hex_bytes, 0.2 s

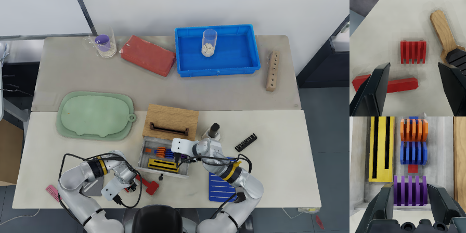R 23 982 220, -48 87 6, 16 2 99, 35. L -190 1029 120, -13 99 -12, -70 -1 71, 52. Camera 1085, -1 94 35, 100 1 0

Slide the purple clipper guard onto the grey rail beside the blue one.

800800800800800800FFF8008008008008008005D5
